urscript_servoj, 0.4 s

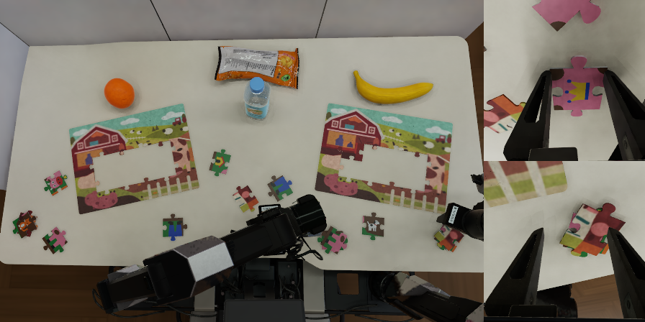R joints -35 92 -57 57 -1 -10, 155 -436 40, -1 1 -100, -39 -92 0, 54. L joints -68 131 -108 68 -2 17, 142 -25 12, 0 1 -100, -100 -9 0, 44. Camera 147 -2 849, 19 5 -98, 1 -100 -5
servoj([-0.6113, 1.6045, -0.9903, 0.9895, -0.0186, -0.1760]) # right
rq_move(114) # right
servoj([-1.1886, 2.2872, -1.8791, 1.1815, -0.0298, 0.3053]) # left
rq_move(141) # left

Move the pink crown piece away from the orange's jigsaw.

servoj([-0.7145, 1.5988, -0.9633, 0.9631, -0.0182, -0.0776]) # right
rq_move(117) # right
servoj([-1.1886, 2.2848, -1.8742, 1.1769, -0.0298, 0.3053]) # left
rq_move(151) # left
